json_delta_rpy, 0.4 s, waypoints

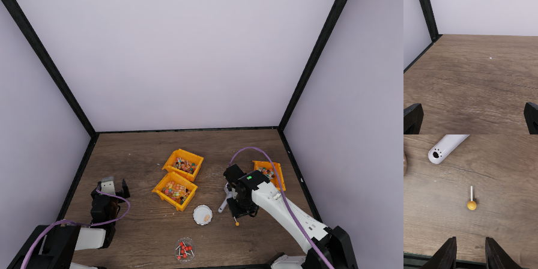R 204 -203 112, 0 -1 -100, 22 -98 1, 24. L 361 330 97, 95 20 -23, 20 -98 -5, 87. Camera -55 -30 873, 66 -5 -75, -5 -100 1

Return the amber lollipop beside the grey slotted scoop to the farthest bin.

{"right": {"position": {"x": -9.0, "y": -5.7, "z": -96.1}, "rotation": {"roll": 0.4, "pitch": 0.6, "yaw": -0.3}}, "left": {"position": {"x": 0.0, "y": 0.2, "z": 0.0}, "rotation": {"roll": 0.0, "pitch": 0.0, "yaw": 0.2}}}
